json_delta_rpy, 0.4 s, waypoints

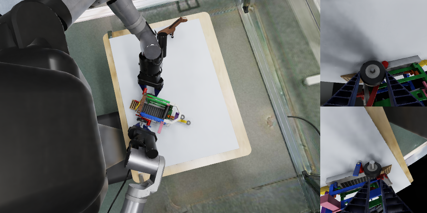R 144 35 82, -5 44 -90, -80 52 31, 23. L 220 176 35, -11 -49 -87, 81 -54 20, 52. Camera 211 -50 995, 4 16 -99, 97 -24 0

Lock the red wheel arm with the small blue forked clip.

{"right": {"position": {"x": -0.2, "y": -0.4, "z": -0.2}, "rotation": {"roll": -0.7, "pitch": -0.2, "yaw": -0.1}, "grip": 0.21}, "left": {"position": {"x": -3.3, "y": -3.6, "z": -0.4}, "rotation": {"roll": 0.1, "pitch": -0.1, "yaw": 0.0}, "grip": 0.11}}
